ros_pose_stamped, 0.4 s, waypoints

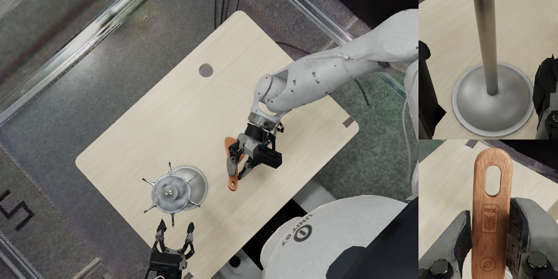R 257 -9 212, -35 91 -21, 87 40 29, 23. L 272 195 207, 65 -74 -18, -76 -65 -5, 65. Camera 298 52 1082, 9 -9 -99, -69 -72 0
right_pose: {position: {x: 0.2572, y: -0.0092, z: 0.2118}, orientation: {x: -0.341, y: -0.700, z: -0.431, w: 0.456}}
right_gripper: {position: 0.0235}
left_pose: {position: {x: 0.2715, y: 0.1953, z: 0.2068}, orientation: {x: 0.691, y: -0.335, z: 0.590, w: 0.250}}
left_gripper: {position: 0.0650}

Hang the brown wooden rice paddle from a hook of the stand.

right_pose: {position: {x: 0.2721, y: -0.0088, z: 0.2826}, orientation: {x: -0.362, y: -0.526, z: -0.570, w: 0.518}}
right_gripper: {position: 0.0000}
left_pose: {position: {x: 0.2715, y: 0.1953, z: 0.2067}, orientation: {x: 0.691, y: -0.335, z: 0.590, w: 0.251}}
left_gripper: {position: 0.0665}
